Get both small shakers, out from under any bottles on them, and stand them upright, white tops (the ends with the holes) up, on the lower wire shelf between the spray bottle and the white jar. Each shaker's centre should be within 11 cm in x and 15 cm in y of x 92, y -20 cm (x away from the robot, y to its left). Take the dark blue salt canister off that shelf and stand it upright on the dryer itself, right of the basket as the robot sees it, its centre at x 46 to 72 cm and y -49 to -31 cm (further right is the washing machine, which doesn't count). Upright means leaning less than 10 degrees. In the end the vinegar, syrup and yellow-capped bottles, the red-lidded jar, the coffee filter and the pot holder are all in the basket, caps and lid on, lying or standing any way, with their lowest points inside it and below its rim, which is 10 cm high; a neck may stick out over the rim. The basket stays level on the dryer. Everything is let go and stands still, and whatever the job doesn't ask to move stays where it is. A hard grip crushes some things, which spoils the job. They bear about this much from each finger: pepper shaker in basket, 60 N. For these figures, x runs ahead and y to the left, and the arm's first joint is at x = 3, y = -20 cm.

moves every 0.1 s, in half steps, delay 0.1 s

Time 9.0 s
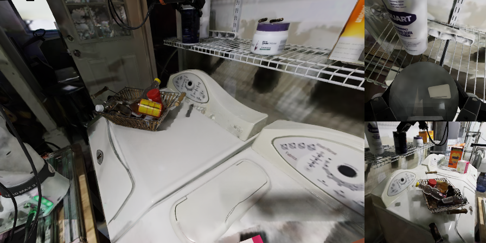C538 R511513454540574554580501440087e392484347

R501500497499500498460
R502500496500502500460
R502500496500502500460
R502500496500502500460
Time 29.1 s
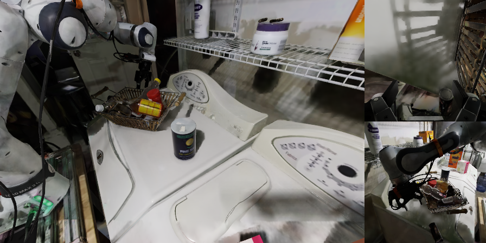C538 R431601460473592473472465411088e405506372

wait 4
R498506501
R496512500
R495516499
R493518497
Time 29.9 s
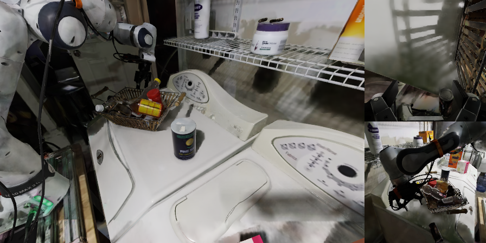C538 R431602459473592473472465411088e405506371

R495520496
R497518495
R497518495
R496518493
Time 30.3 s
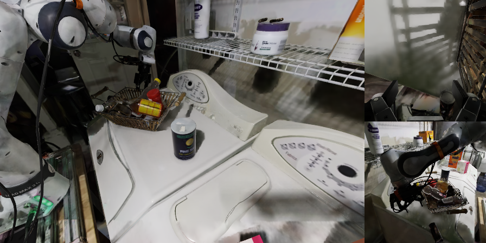C538 R430604459473592473472465411088e405506371

R496516493
R496516493
R496516493
R496514493
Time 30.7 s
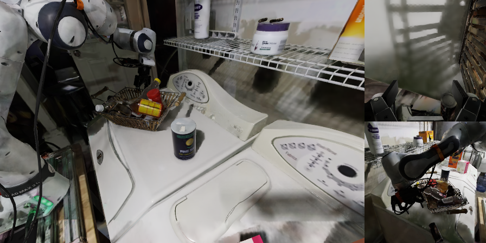C538 R429607458473592472472465411088e405506371

R496514493
R496514493
R497512495
R496512493
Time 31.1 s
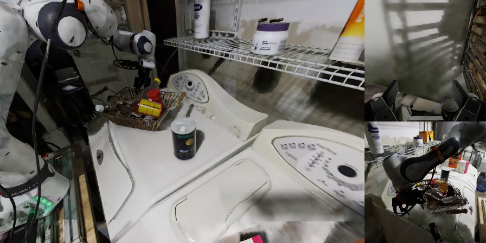C538 R429610458473592472472465411088e405506371

R494514494
R494514494
R495514491
R495514491
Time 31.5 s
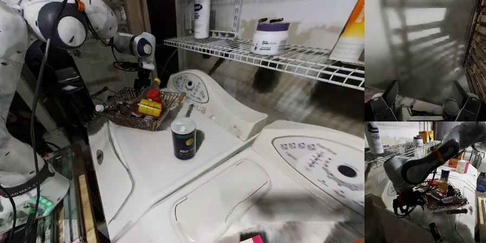C538 R428612457473592473472465411088e405506371

R495512491
R496510493
R496510493
R495512491
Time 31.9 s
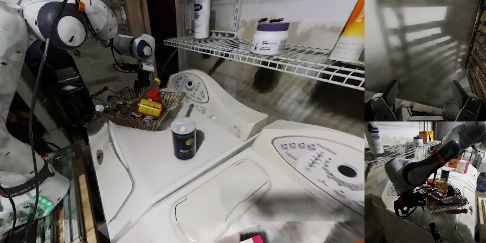C538 R428613457473593473472466410088e405506371

R495514491
R496510493
R497504495
R496504493
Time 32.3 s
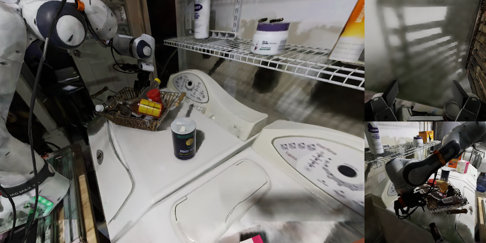C538 R428613457474593473471466410088e405506371

R496504493
R496504493
R496504493
R496504493
R496504493
R496504493
R496504493
R500500500500500500500
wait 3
R501496502500500500460
R501492502500500500460
R503494501500500500460
R503496501500500500460
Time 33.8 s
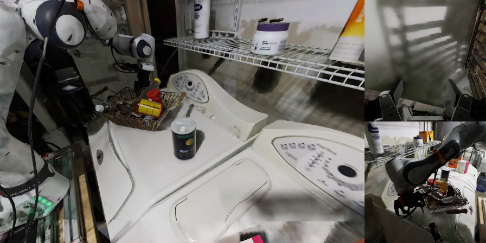C538 R428613457474593474471467410071e405505371

R502498499498498501460
R500500500498498501460
R500500500498498501460
R501498502498498501462
